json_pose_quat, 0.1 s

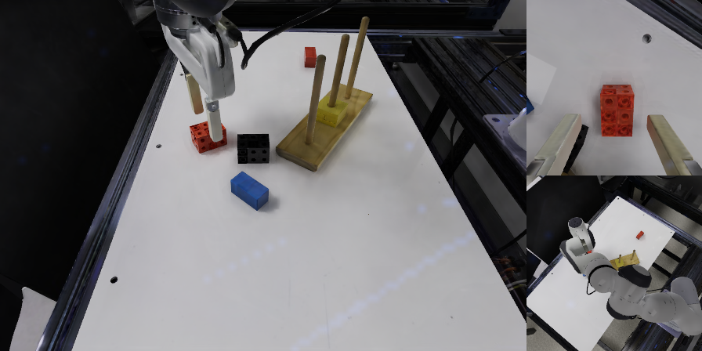R 653 -3 60, -1 0 -100, 49 -87 0, 72. Camera 562 454 402, -2 -68 -73, -100 1 2
{"arm": {"position": [0.653, -0.003, 0.060], "rotation": [0.001, -0.968, -0.252, 0.004], "gripper": 0.072}}

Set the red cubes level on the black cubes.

{"arm": {"position": [0.655, -0.005, 0.054], "rotation": [0.003, -0.969, -0.248, -0.003]}}
